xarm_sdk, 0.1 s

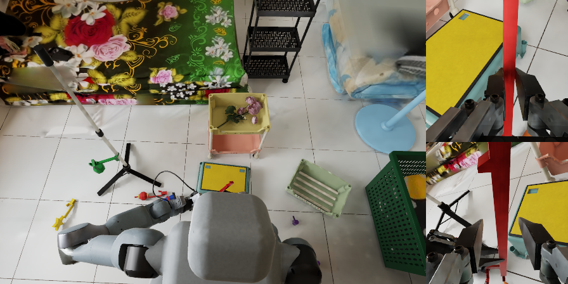R 330 -12 264, 67 63 -40, 39 -75 -53, 38. L 313 40 192, 39 -75 -53, -90 -44 -3, 12. Camera -48 40 1535, 45 1 -89, 6 -100 2
right.set_servo_cartesian([329.9, -12.0, 264.2, -126.7, -48.4, -17.9])
right.set_gripper_position(320)
left.set_servo_cartesian([313.0, 39.6, 191.9, -177.2, -57.8, -66.2])
left.set_gripper_position(100)

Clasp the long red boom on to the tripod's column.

right.set_servo_cartesian([335.2, -6.8, 261.3, -127.0, -48.5, -17.6])
right.set_gripper_position(317)
left.set_servo_cartesian([313.0, 39.8, 191.7, -177.4, -57.8, -66.2])
left.set_gripper_position(0)
